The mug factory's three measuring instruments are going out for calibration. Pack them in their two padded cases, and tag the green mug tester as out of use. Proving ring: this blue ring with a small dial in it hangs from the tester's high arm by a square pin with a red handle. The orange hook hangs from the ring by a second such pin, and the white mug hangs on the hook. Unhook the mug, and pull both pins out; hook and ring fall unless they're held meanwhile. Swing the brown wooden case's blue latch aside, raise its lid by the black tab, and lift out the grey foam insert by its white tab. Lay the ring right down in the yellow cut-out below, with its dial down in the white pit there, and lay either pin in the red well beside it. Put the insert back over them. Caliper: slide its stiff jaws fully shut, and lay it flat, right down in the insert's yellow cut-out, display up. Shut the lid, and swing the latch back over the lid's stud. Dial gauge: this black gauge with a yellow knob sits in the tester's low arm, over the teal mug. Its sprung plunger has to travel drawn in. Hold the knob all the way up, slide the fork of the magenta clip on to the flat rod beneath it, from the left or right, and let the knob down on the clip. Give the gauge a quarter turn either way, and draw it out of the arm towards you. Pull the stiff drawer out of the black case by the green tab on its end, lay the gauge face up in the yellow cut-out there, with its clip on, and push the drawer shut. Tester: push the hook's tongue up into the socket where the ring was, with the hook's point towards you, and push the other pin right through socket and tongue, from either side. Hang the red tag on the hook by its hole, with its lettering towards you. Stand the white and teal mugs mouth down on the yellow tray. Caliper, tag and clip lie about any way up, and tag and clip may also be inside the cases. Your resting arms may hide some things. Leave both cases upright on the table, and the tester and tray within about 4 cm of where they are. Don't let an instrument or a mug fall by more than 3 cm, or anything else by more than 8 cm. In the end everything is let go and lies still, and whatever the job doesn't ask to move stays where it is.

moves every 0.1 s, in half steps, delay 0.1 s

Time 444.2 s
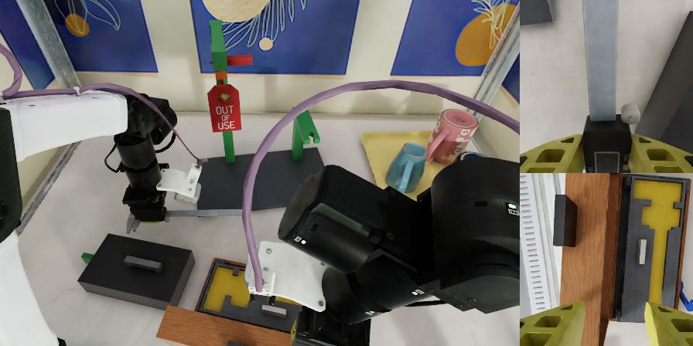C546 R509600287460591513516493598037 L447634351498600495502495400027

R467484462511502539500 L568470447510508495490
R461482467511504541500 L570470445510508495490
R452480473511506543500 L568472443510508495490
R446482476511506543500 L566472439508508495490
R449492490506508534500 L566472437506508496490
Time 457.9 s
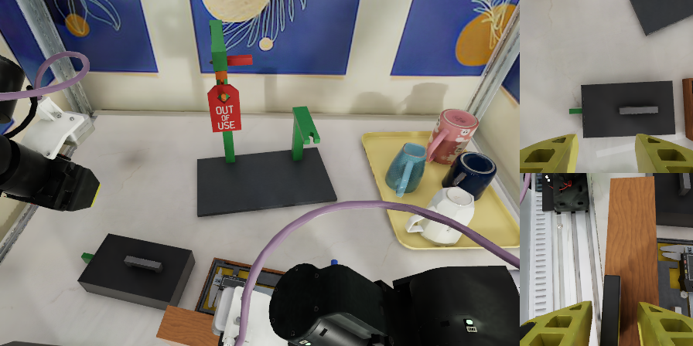C546 R493609282434573517519494598027 L432592331512589545596501472037

R511488515478498498500
R514486523480502497500
R516486533474502498500
R519486539468502498500
R522488549462504497500
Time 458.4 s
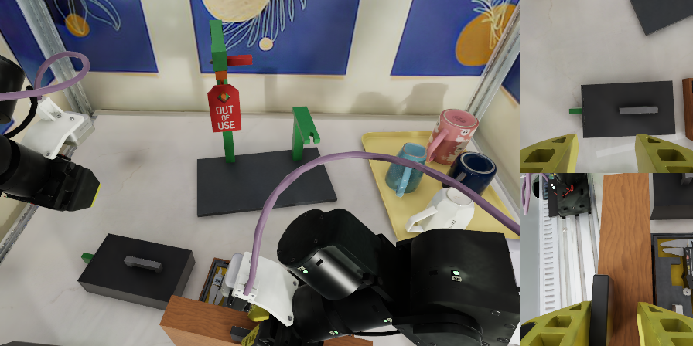C546 R494608287433574506520511597027 L432592331512589545596501472037

R522492551458504497500
R522496551454504497500
R522500553454504499500
R522506549452504499500
R519510547452504501500
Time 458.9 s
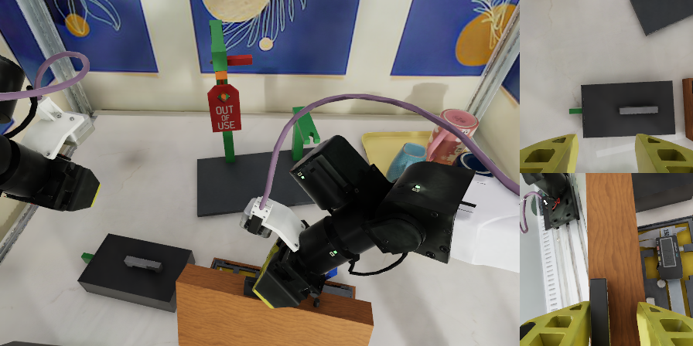C546 R498608303432573493529536589027 L432592331512589545596501472037

R519514543452504501500
R517518539452504501500
R515522535450504502500
R514524533450504504500
R512528531448504504500
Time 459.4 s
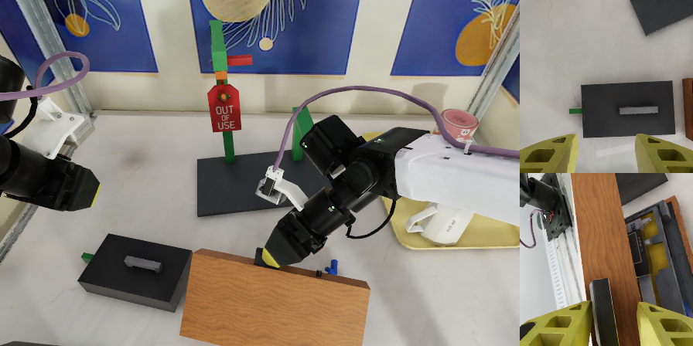C546 R501615317431569478536559573027 L432592331512589545596501472037

R512530527448506504500
R510534523448506506500
R507536520446508506500
R505534512448508506500
R502528506452506505500
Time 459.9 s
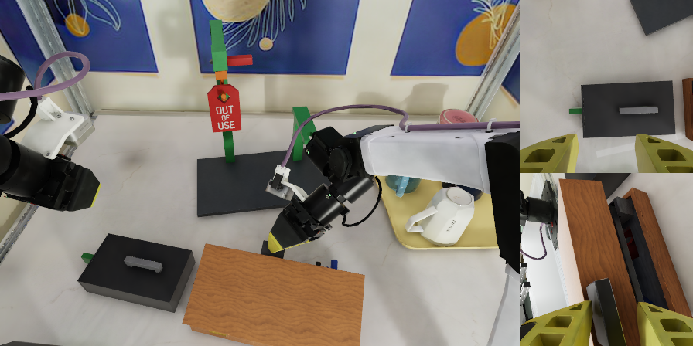C546 R504627327428560466539577551027 L432592331512589545596501472037

R502510496462504505500
R499504492466504504500
R499500490468504504500
R499504492468504504500
R499504492470502502500
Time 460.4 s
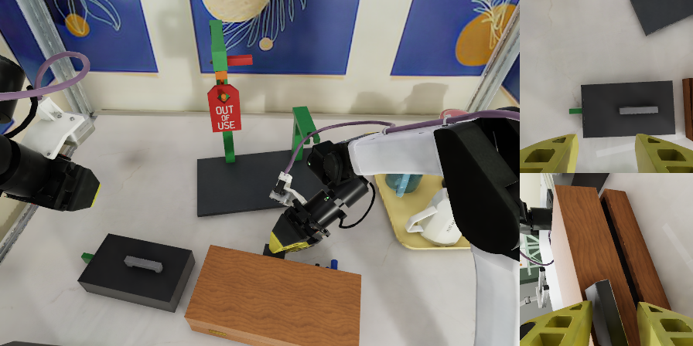C546 R504634330425552460539584537027 L432592331512589545596501472037

R501502490474502502500
R501498488476502500500
R501500486478502500500
R503504488478502498500
R503506488480500497500
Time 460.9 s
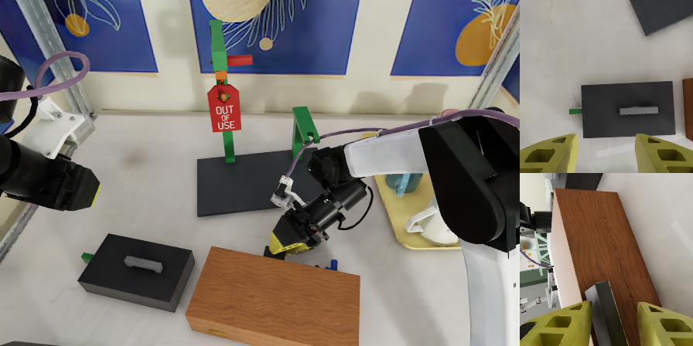C546 R504636331424549458538587532027 L432592331512588545596501472037

R503504488482500495500
R503504488484498495500
R503504488486498495500
R503504488486498495500
R503504488488500495500
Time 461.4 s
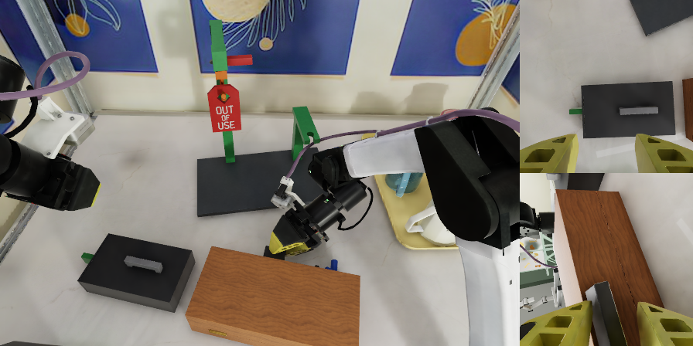C546 R504636331423547457538588529027 L432592331512588545596501472037

R503504488488500495500
R503504488492500495500
R503504488492500495500
R503504488492498495500
R503504490494500494500
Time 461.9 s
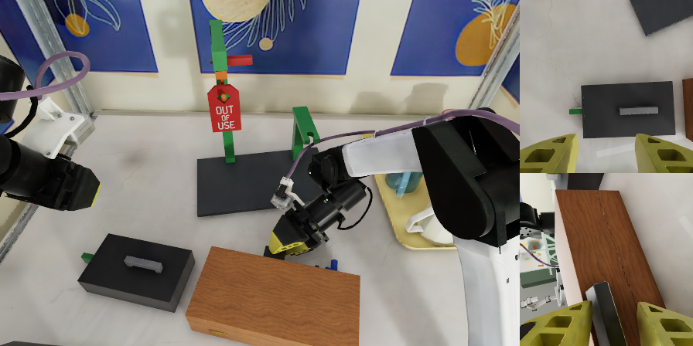C546 R504636331423546456538589527027 L432592331512588545596501472037

R503504490494500494500
R505504492496500496500
R505504492
R505504492
R503504492
R503504492
R510496497498498498513
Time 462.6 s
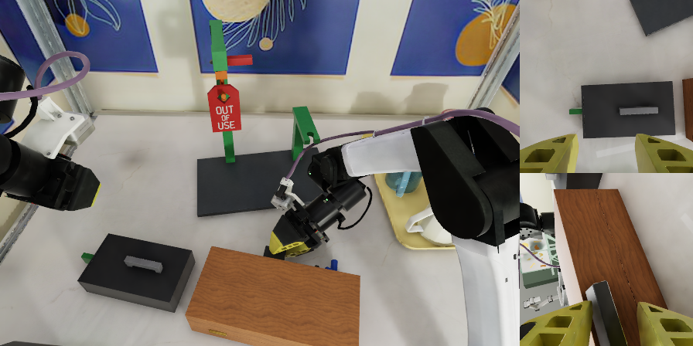C546 R504636331423546455539589525027 L432592331512588545596501472037

R514490501498498500513
R525476512498500502507
R532460526500500504500
R542444529504508494500
R546434531507514485500
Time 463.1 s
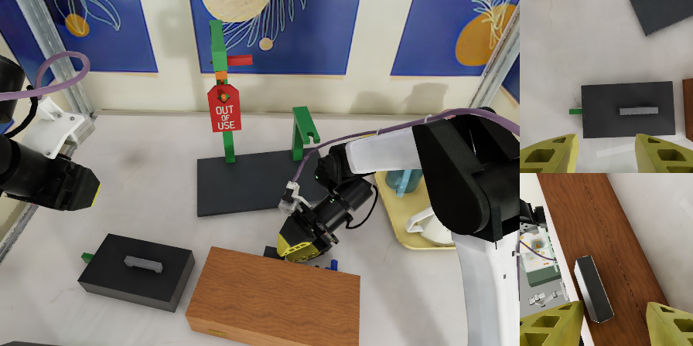C546 R510637330426548452544588519039 L432592331512588545596501472037

R549434514506520475500
R549426507508526469500
R548436499506532468500
R550452498504536466500
R550472502504540466500
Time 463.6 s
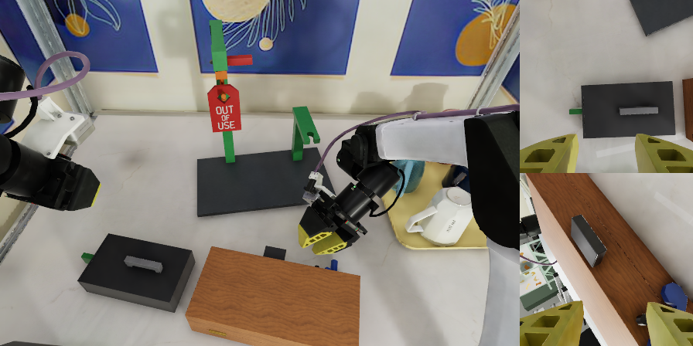C546 R522630328434563460566574509039 L432592331512588545596501472037

R549482510506542466500
R541488519512542471500
R534490528516538477500
R526490532519534483500
R515486537521524490500
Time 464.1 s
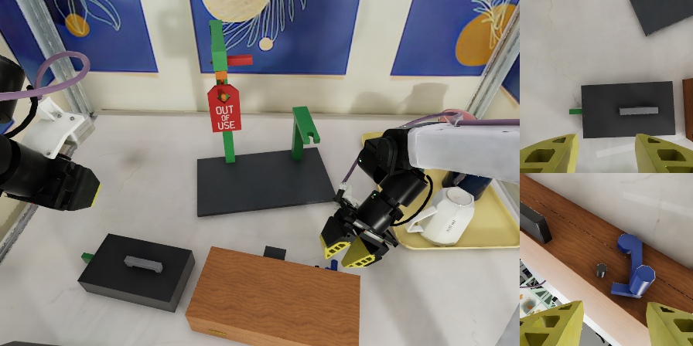C546 R531631323443576467582557490039 L432592331512588545596501472037

R507486540522520494500
R503486538524518498500
R503486536524518500500
R503486536524518500500
R501484540526518500500
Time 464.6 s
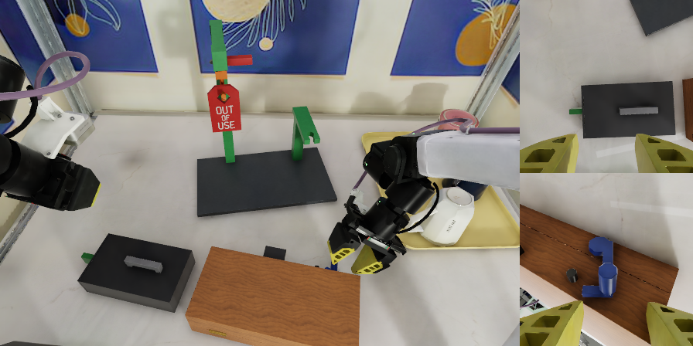C546 R535634322448581472586548482039 L432592331512588545596501472037

R499484540524516502500
R495480542524512504500
R491476545525508506500
R489474543525506508500
R489472541525506510500
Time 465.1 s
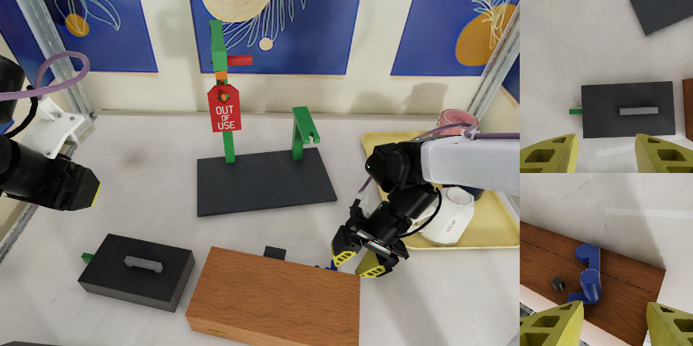C546 R536636322451583475587544477039 L432592331512588545596501472037

R489472541525504510500
R489472539525504510500
R488474535523504510500
R490482527515502509500
R491490517508502505500
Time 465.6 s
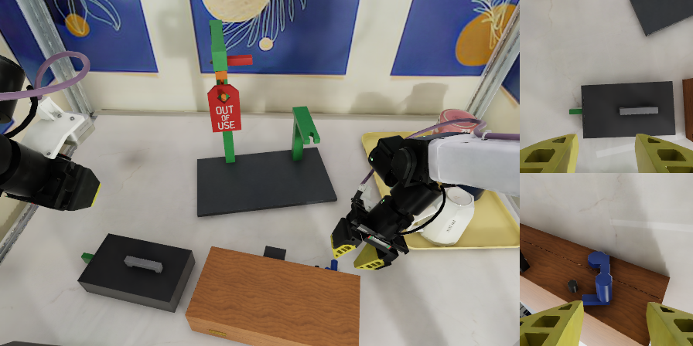C546 R536634326449584483586548480039 L432592331512588545596501472037

R493494509
R494494504
R494496502
R496496500
hold
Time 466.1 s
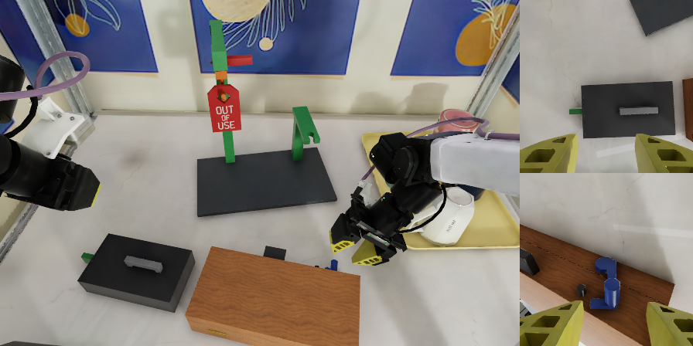C546 R535633327447584485584550480039 L432592331512588545596501472037

hold
hold
R492506503502500502490
R486516505504502502490
R488516505502502502494
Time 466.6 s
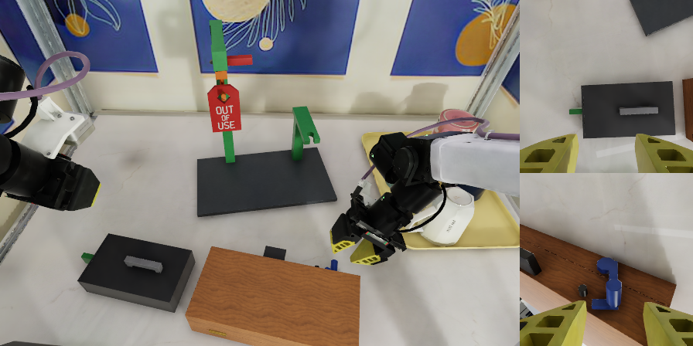C546 R535633328447583486584550480033 L432592331512588545596501472037

R488524497
R485526489
R485532483
R487532481
R489532481
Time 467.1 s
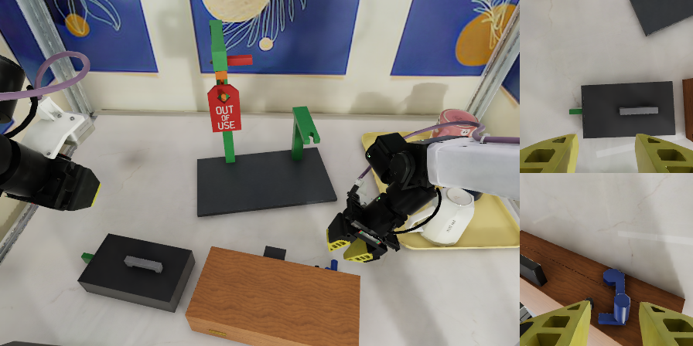C546 R533635329445583489583552480030 L432592331512588545596501472037

R489532481494498498500
R491532481494498498500
R493528482494498498500
R495526482494498498500
R497522484494498498500
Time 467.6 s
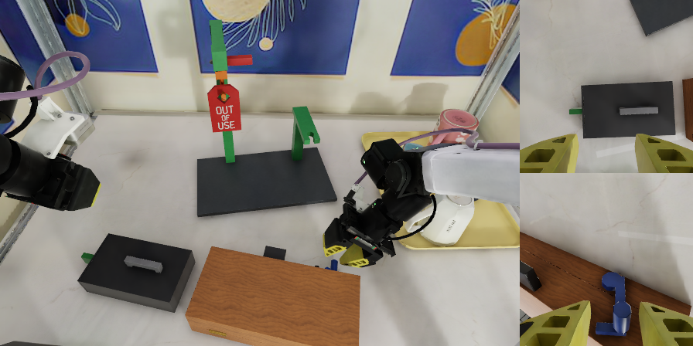C546 R531637328445583490583552480030 L432592331512588545596501472037

R497522484492498499500
R499520484492498499500
R499520482492496499500
R499520484494498498500
R499516488494498498500
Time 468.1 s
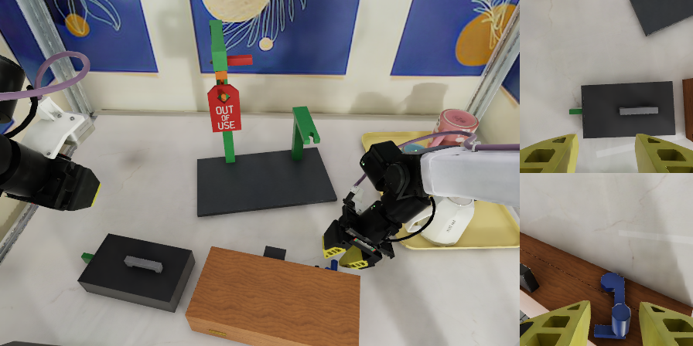C546 R531638327445583488583552479030 L432592331512588545596501472037

R500508494
hold
hold
hold
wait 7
R500498502502500500485
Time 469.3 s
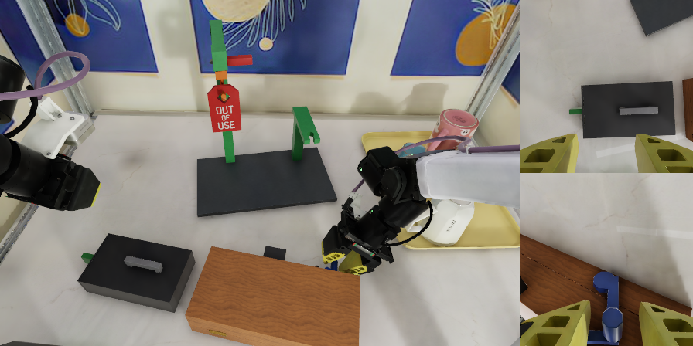C546 R531640326446583486583551478030 L432592331512588545596501472037

R500498502502500500485
R500498502502500500492
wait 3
R494494502
R488490505500500500500
R484486507
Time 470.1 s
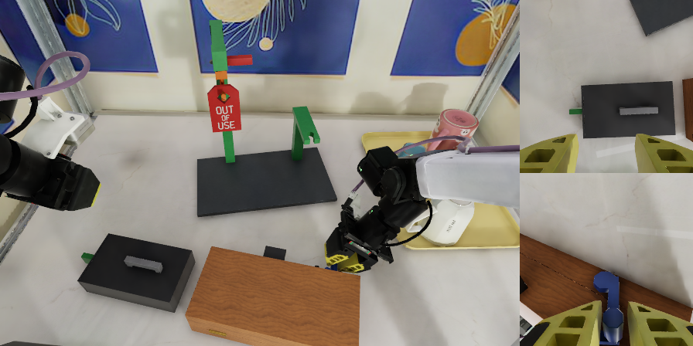C546 R531640326446583486583551479015 L432592331512588545596501472037

R483484511
R489488509
R488490507
R488492505
R488492505
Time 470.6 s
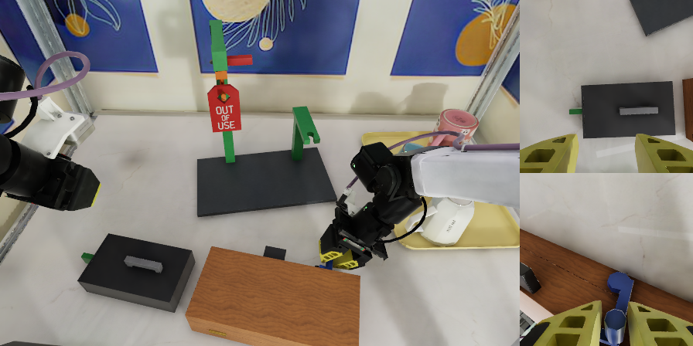C546 R528638327445583487583552480015 L432592331512588545596501472037

R486492505
R486494507
R486496507
R492498505
R496498504
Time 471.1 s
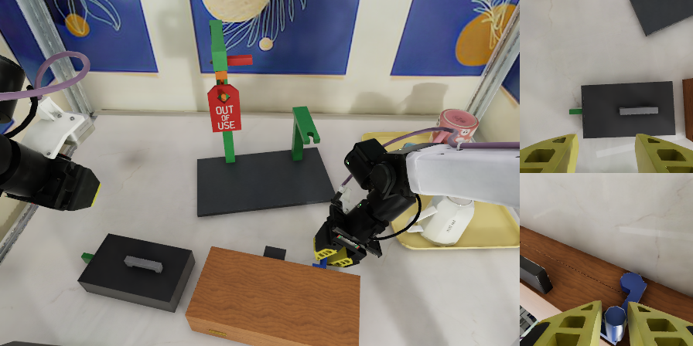C546 R526637327446583487583552480015 L432592331512588545596501472037

R496498504
R496498504
R496498504
R496498504
R496498504
R496498504
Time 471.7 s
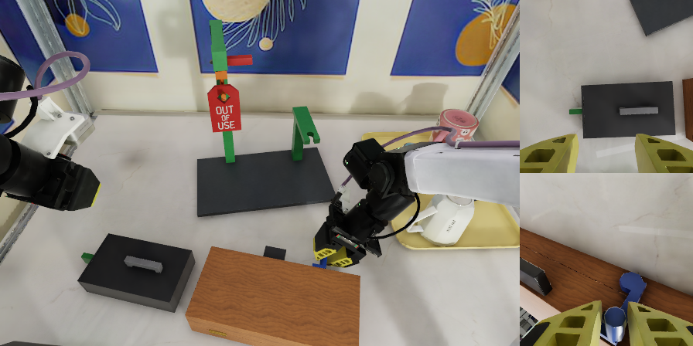C546 R526637327446583486584550478015 L432592331512588545596501472037

R496498504
R496498504
R496498504
R496498502
R496498502
R496498502
R496498502
R496498502
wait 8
R500498502502500502519
R498498502502500502519
R504502498500500498510
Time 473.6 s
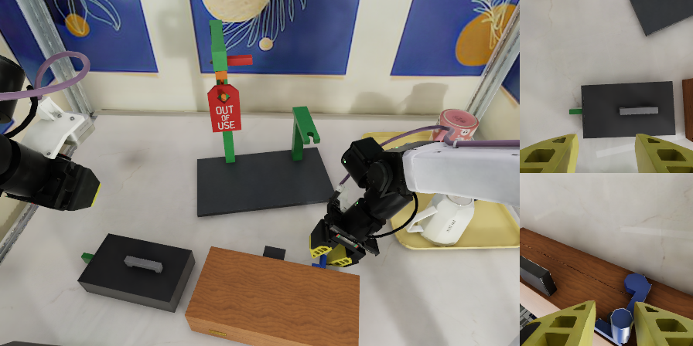C546 R524636328445582487583552479028 L432592331512588545596501472037

R514506493498502494500
R514506493496502494500
R514506493496502494500
R514506493498502494500
R512506493498502494500
R517498491496500494500
R523490490496500494500
R537468487495498492500
R552446492498496494500
R566426499513494487500
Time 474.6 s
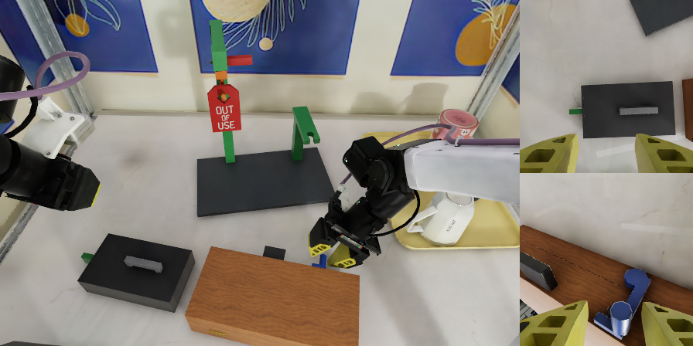C546 R526635328445582485583551478033 L432592331512588545596501472037

R574418499527494480500
R581422486534490473500
R587430480536488467500
R593438477535488463500
R595442479535488461500
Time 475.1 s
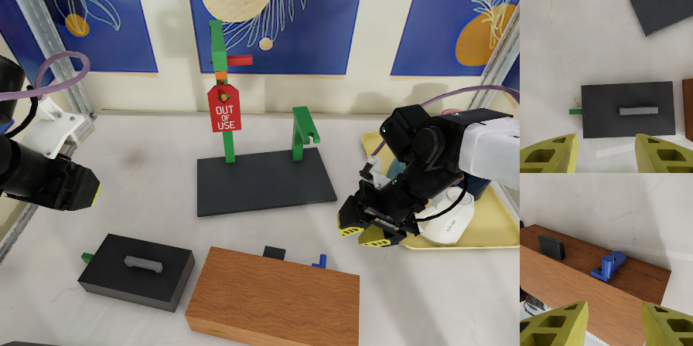C546 R538619328454589501588546489033 L432592331512588545596501472037

R595440479535488461500
R595438481535488461500
R595436483535488459500
R595438483537488459500
R593436483537488459500
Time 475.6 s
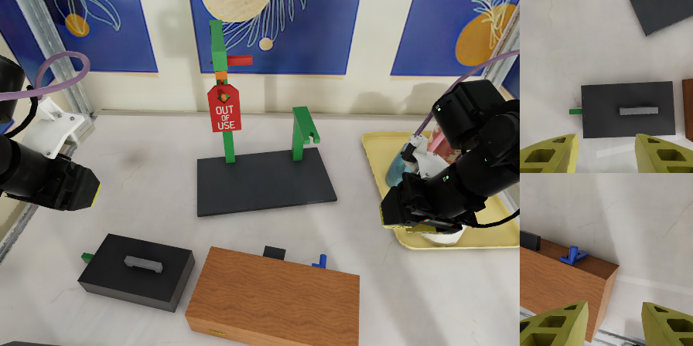C546 R553606325471593521596530502033 L432592331512588545596501472037

R593436483537488459500
R593434485537488459500
R591434487537488459500
R566454491526490468500
R538472495514490477500
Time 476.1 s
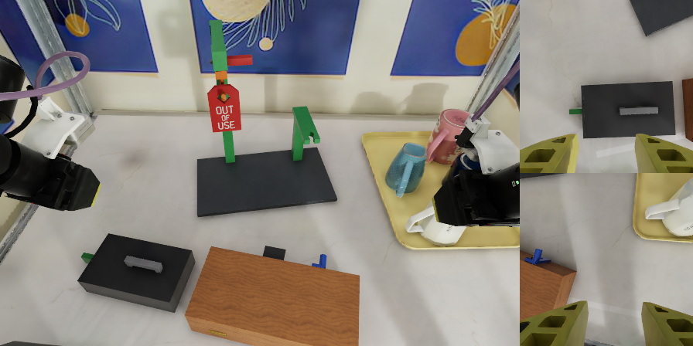C546 R569594322487590542599509510033 L432592331512588545596501472037

R518488501505492484500
R514494503503496488500
R514492503503498490500
R512492505503498492500
R510492505504500494500
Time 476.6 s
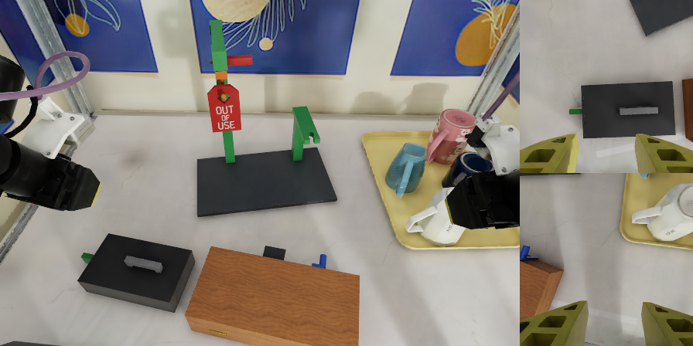C546 R571593321491589545599503514033 L432592331512588545596501472037

R508496503
R506500502
hold
hold
hold
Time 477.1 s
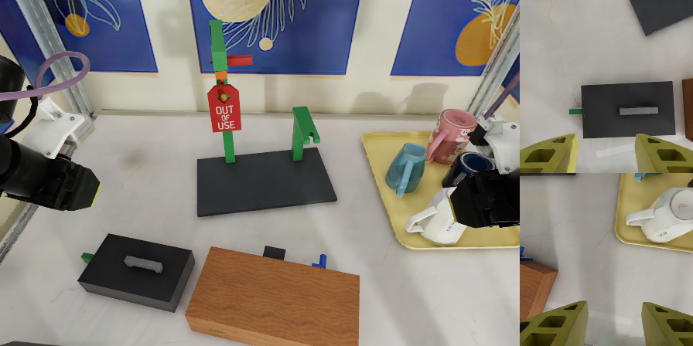C546 R573592321493589546599500515033 L432592331512588545596501472037

hold
hold
hold
hold
hold
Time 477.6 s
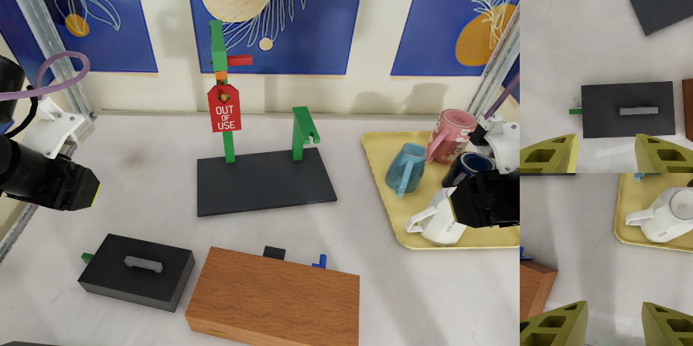C546 R573592321493589546599500514033 L432592331512588545596501472037

hold
hold
hold
hold
hold
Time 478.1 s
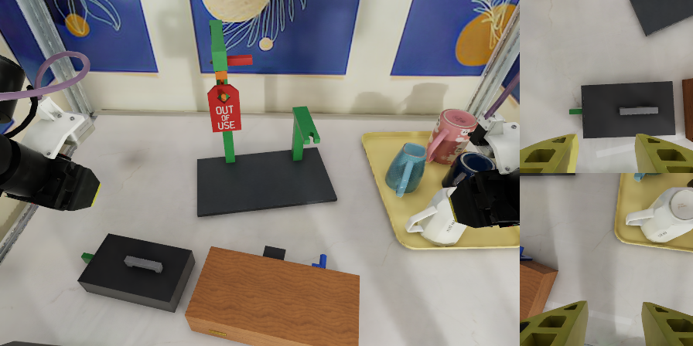C546 R573592321493589546599500514033 L432592331512588545596501472037

done
